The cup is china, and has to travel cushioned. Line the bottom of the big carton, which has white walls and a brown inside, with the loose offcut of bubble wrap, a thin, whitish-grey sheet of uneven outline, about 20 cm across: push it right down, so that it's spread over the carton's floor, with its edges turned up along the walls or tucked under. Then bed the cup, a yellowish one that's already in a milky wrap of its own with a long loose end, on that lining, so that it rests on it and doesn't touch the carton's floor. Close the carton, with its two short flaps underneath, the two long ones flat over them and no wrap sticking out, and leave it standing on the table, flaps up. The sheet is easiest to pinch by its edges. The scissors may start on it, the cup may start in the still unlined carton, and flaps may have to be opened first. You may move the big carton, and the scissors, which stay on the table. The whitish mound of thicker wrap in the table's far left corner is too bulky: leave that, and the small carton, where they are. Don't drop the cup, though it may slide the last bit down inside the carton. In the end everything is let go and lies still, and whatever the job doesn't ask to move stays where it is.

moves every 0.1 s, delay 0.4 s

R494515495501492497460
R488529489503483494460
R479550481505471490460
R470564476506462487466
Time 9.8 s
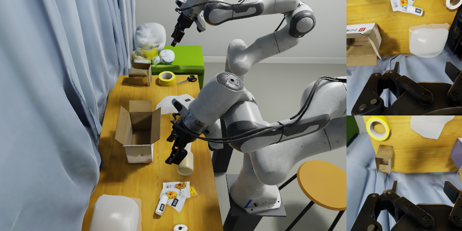C546 R494673546452588501498500400088e643628526 L491673367453588500496498400088e641629375

R464574474506457485475
R461578475507455484484
R458578477508455484493
R456576479509454485500
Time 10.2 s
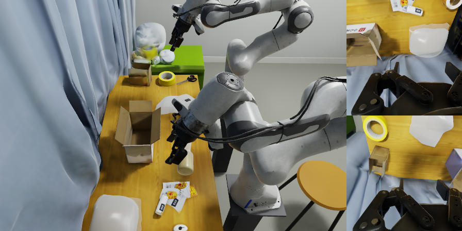C546 R492681542458591496515503401061e638623531 L491673367453588500496498400088e641629375

R454575480510454485500
R453576479510454485500
R452576478509455485500
R451576479509456485500
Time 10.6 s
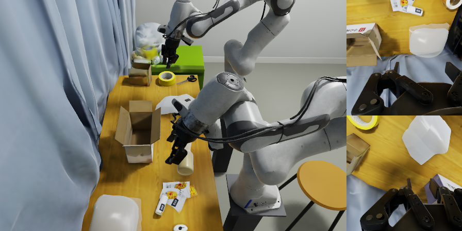C546 R485704533477596486557502418041e614609541 L491673367453588500496498400088e641629375

R455568483508461487500
R459559486507466489500
R470538492504478493500
R480518495502487496500
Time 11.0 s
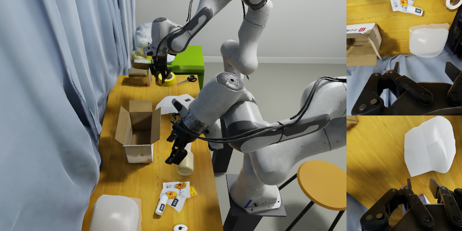C546 R476726525499599489588495453041e580603537 L491673367453588500496498400088e641629375

R488503497500494498500
R493494497498497499500
R495492497497498500500
R497493497
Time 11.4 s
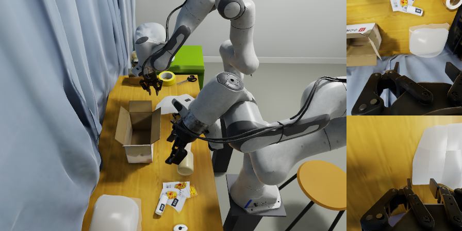C546 R468743521512599498597488480041e555607524 L491673367453588500496498400088e641629375

R498495498
R500496500
R501498501
R501498501
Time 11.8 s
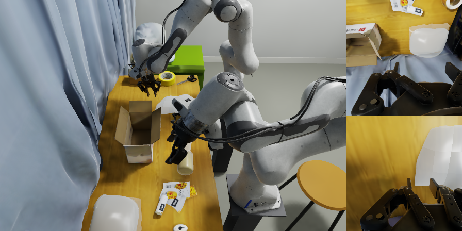C546 R465745521513599499598487485041e551608522 L491673367453588500496498400088e641629375

R501499501
hold
hold
hold
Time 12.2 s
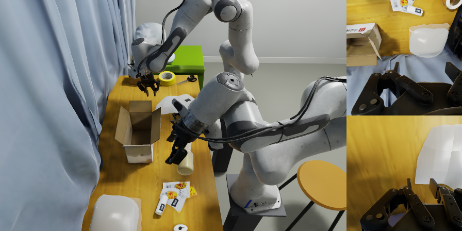C546 R465744520513599498598486486041e551608522 L491673367453588500496498400088e641629375

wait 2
R506513500500502500500
R511525500500503500500
R515539500501504500500
R515549501501504501500
R511547501502503501500
R506541502
R500533501
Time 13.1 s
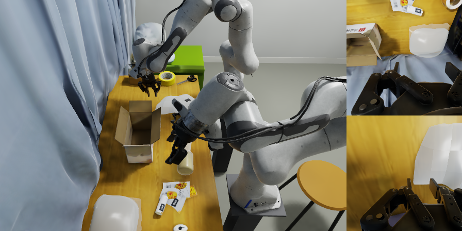C546 R466745520514599497598485484041e552608522 L491673367453588500496498400088e641629375

R496528501
R495526501
R495526501
R495527501
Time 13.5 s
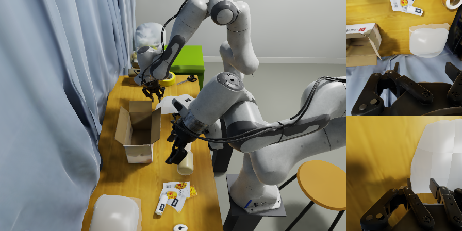C546 R472757521515599496597484480041e547611520 L491673367453588500496498400088e641629375

R494527501
R494522501
R493516501
R493513500501500502460
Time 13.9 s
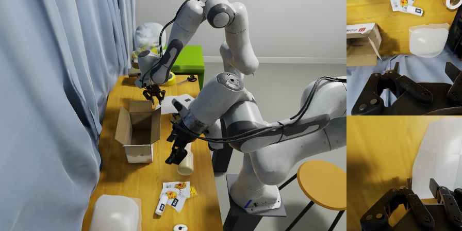C546 R472763521515599496597485480041e543613518 L491673367453588500496498400088e641629375

R492512499501500502460
R492513500501500502464
R492514500501500502473
R493515501501499502480
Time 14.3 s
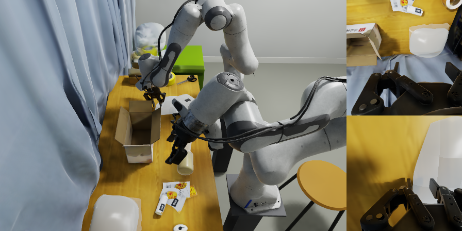C546 R473767521515599497597484480039e541615517 L491673367453588500496498400088e641629375

R494514501501499501481
R494513501502499501481
R494513500
R495513500
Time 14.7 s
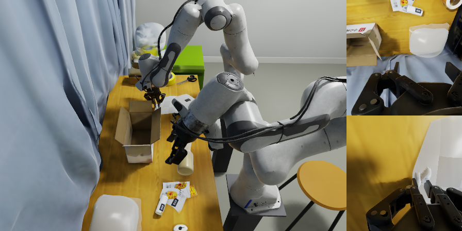C546 R472767521515599496597485480020e540615517 L491673367453588500496498400088e641629375

R495512500
R495510500
R495510500
R496509500
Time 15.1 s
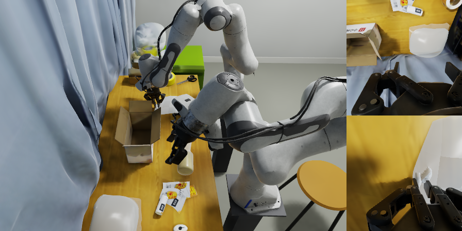C546 R472768521514599496597485480019e540615517 L491673367453588500496498400088e641629375

R496509500
R496509500
R496509500
R497508500
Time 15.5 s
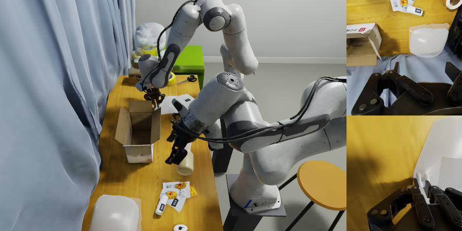C546 R472768521514599496597485480016e539616517 L491673367453588500496498400088e641629375

R497508500
R497508500
R501495499
R505481498
R510464497
R516448496
R525428495
R532415494
R536406494
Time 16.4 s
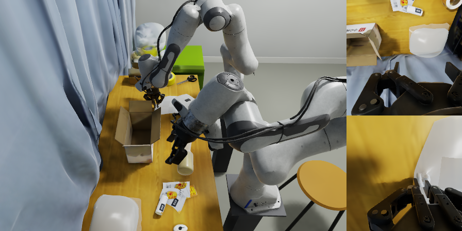C546 R471767521514599497597486481016e541615517 L491673367453588500496498400088e641629375

R538403494
R533403495
R528405496500501501490
R517408497501498502490
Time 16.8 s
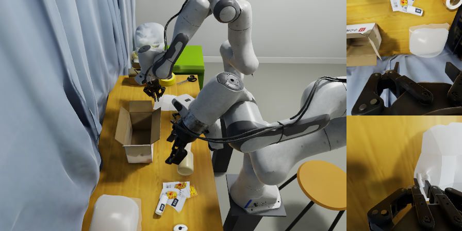C546 R473751520514599498597486482016e553608523 L491673367453588500496498400088e641629375

R506409498502495503490
R494410499503494503490
R486411500503493503490
R480413501503492502490
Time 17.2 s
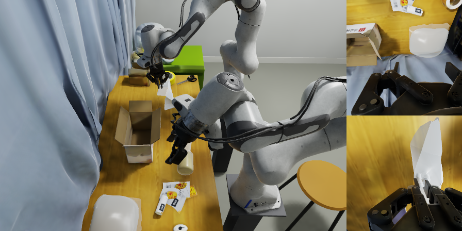C546 R479723517514599496598486483016e574602533 L491673367453588500496498400088e641629375

R477414502504491502490
R474418494504490502490
R471421486504490502490
R468437466505492501490
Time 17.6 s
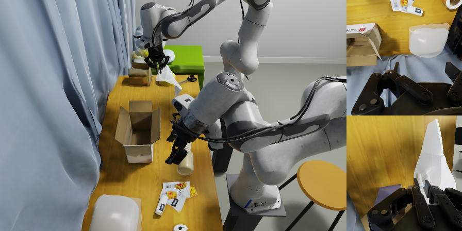C546 R477697515510599496599490489016e585602538 L491673367453588500496498400088e641629375

R465452449504495500490
R466474433504498498490
R466489424503501497490
R468498421503503497490
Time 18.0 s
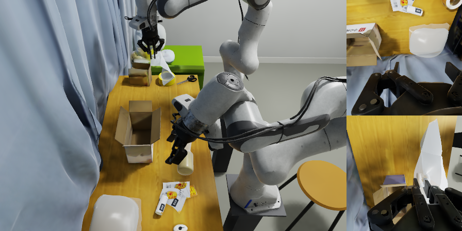C546 R470672512505600497600495499016e584602537 L491673367453588500496498400088e641629375

R469501421503504498490
R470500421503504498490
R470498421503504499490
R471499423503504499490
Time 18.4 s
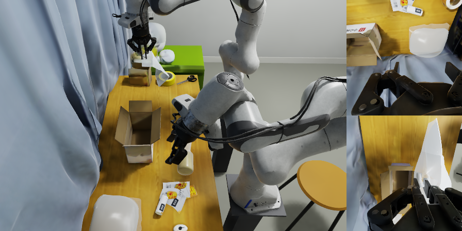C546 R461663492504600498600496505016e573602529 L491673367453588500496498400088e641629375

R471501424503504499490
R474513434502504500490
R476523443502504501490
R481529456502504501490
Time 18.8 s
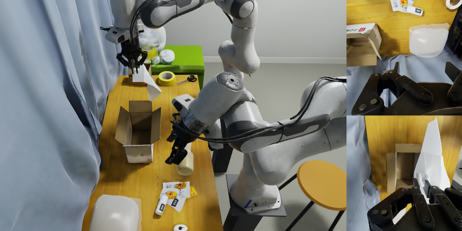C546 R453665467504600498600496506016e559606517 L491673367453588500496498400088e641629375

R484529465502504502490
R488517478501504502490
R492505488501504502490
R495496495501505502490
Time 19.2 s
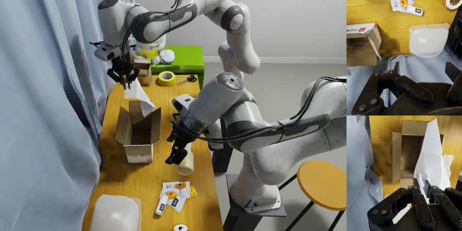C546 R447671447505600499600495506016e548613507 L491673367453588500496498400088e641629375

R497492497501505502490
R498493498501504502490
R499494499501504501490
R500496500501503501490
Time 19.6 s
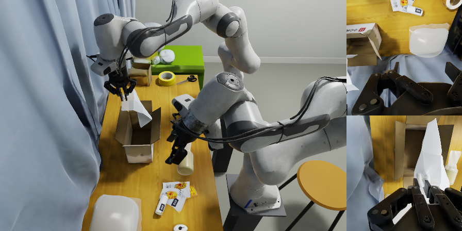C546 R444679441505600500600495506015e543618502 L491673367453588500496498400088e641629375

hold
hold
R500500503
R500500503
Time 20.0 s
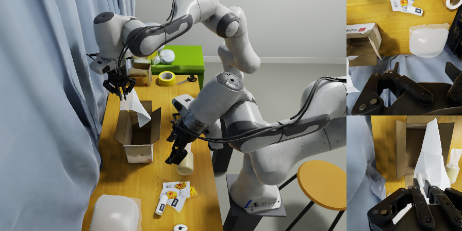C546 R443677440504600499600496504015e543618502 L491673367453588500496498400088e641629375

R500501503
R501501502
R501501502
hold
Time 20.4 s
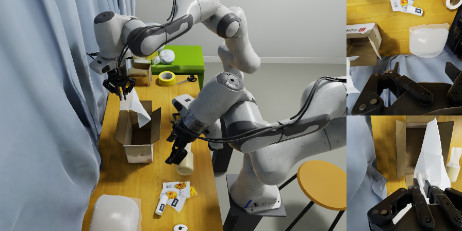C546 R443677439503600499600497502015e543618502 L491673367453588500496498400088e641629375

hold
hold
hold
hold
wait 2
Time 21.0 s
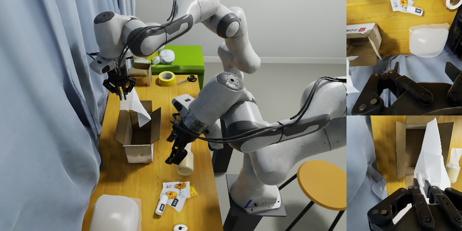C546 R443677440503600500600497502015e543618502 L491673367453588500496498400088e641629375

R499515500500500503490
R498530499500500506490
R497550498500500510490
R500562498499500513490
R506566501499500513490
R512565503498501511490
R517560505498501508490
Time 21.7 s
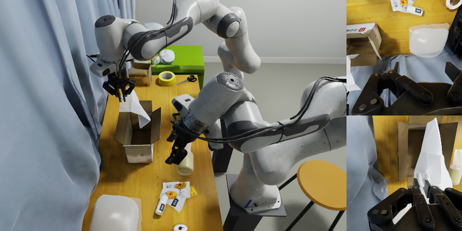C546 R442682440500600501600500502015e544618501 L491673367453588500496498400088e641629375

R520556506497501507490
R522552506497501506490
R523549505497501505490
R522544504498500505490
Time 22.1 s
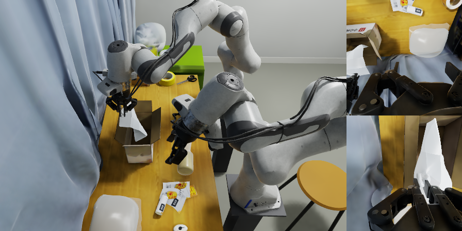C546 R439700438490599502599510503015e546616501 L491673367453588500496498400088e641629375

R520540503498500505490
R516538502497501506490
R512539501497501506490
R505537501497501507490
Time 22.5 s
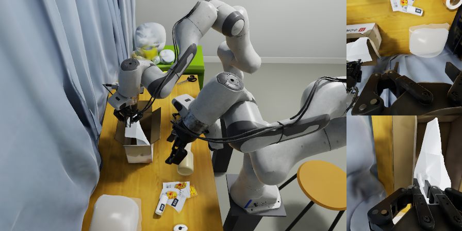C546 R444721439484599502599516503015e547616501 L491673367453588500496498400088e641629375

R499536500498501507490
R493533500498501506490
R490531499498501506490
R491521499498501505490
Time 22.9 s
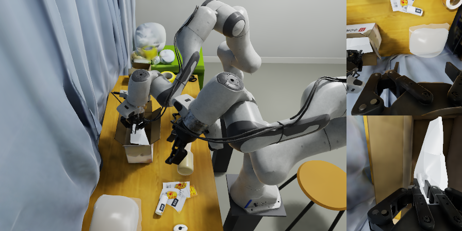C546 R448733439480598501598520503015e547617500 L491673367453588500496498400088e641629375

R495512499498501504490
R498504498498501502490
R499499498498501502490
R499497498498502502490
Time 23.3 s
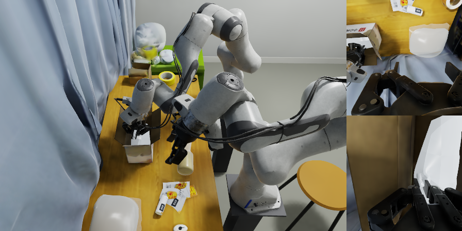C546 R446744440475597501597525503015e544619497 L491673367453588500496498400088e641629375

R499497498498502502490
R500498499
hold
R501500502
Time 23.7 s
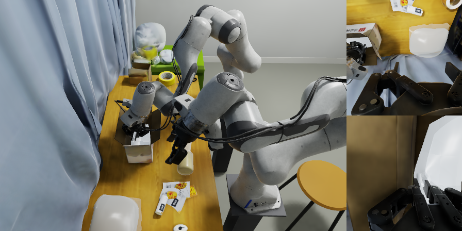C546 R446746440474596501596526503015e543621495 L491673367453588500496498400088e641629375

R502500502
R502499502
R502498501
R501498501
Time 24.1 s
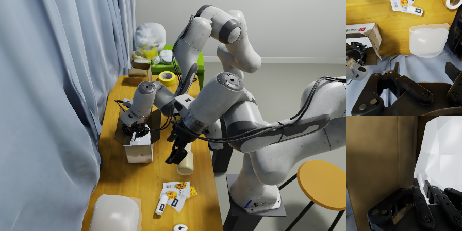C546 R445746439472596500596528502015e543621495 L491673367453588500496498400088e641629375

R501498501
R501498501
hold
hold
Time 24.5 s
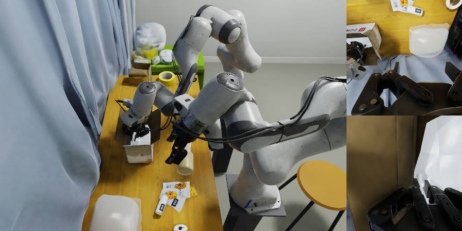C546 R445746439472596500596528501015e543621495 L491673367453588500496498400088e641629375

hold
hold
hold
hold
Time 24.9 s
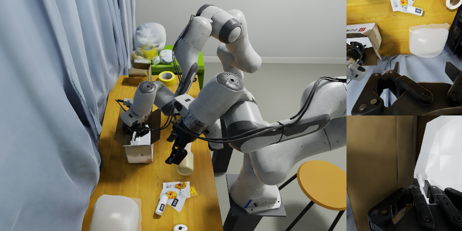C546 R446746439472596500596528501015e544620496 L491673367453588500496498400088e641629375

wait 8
R500500500500499500516
R500500500500499500516
R500500500500499500516
R500500500500500500514
hold
hold
